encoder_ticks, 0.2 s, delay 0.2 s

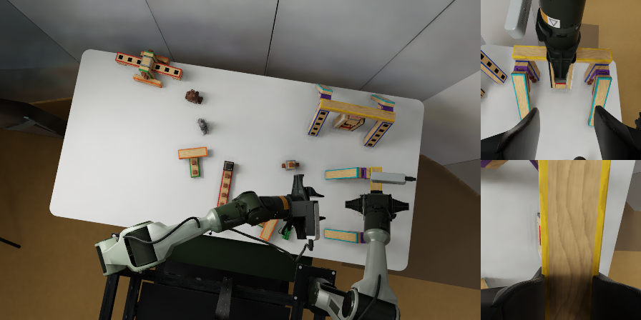R joints -8 89 -52 -23 52 -2, 275 -413 161, 5 -31 -95, 13 -94 31, 31. L joints -63 115 -97 -37 24 43, 237 -235 268, 17 -81 -56, -98 -22 2, 49. Camera 210 -23 1295, 11 2 -99, 18 -98 0
1953,3060,1459,1782,2640,2026,31,1337,3360,945,1627,2326,2539,49

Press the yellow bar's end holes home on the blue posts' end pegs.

1947,3084,1473,1775,2629,2035,0,1337,3360,945,1627,2326,2539,50
